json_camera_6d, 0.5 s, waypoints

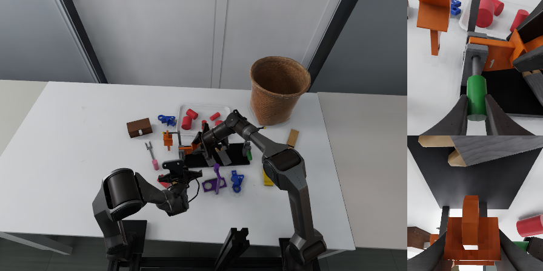R -34 52 1001, -68 45 58, 7 83 -55, 36. L -87 121 960, -1 -44 90, 99 -13 -6, 18. Camera 937, 2 -56 -83
{"right": {"position": [-0.034, 0.052, 1.001], "rotation": [0.731, 0.330, 0.598, 0.073, 0.832, -0.549], "gripper": 0.036}, "left": {"position": [-0.087, 0.121, 0.960], "rotation": [-0.142, -0.887, -0.440, 0.990, -0.131, -0.056], "gripper": 0.018}}

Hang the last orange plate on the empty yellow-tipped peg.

{"right": {"position": [-0.022, 0.028, 0.965], "rotation": [0.729, 0.327, 0.601, 0.075, 0.835, -0.546], "gripper": 0.000}, "left": {"position": [-0.087, 0.121, 0.960], "rotation": [-0.142, -0.887, -0.440, 0.990, -0.131, -0.056], "gripper": 0.015}}
